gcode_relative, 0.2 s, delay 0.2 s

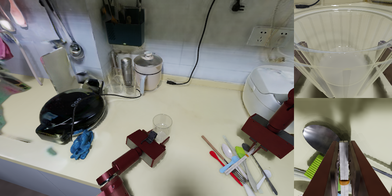R 703 -423 28, 1 0 -100, -87 -50 -1, 7. L 776 -54 24, 72 -65 -26, -67 -74 -1, 66. Base. Camera 397 3 550, 77 1 -63, 1 -100 0

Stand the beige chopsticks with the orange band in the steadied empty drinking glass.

T1 G91 G1 X0.8 Y0.2 Z22.7 A0.0 B0.0 C0.0 S0.0
T2 G91 G1 X0.0 Y0.0 Z0.0 A0.0 B0.0 C0.0 S50.6
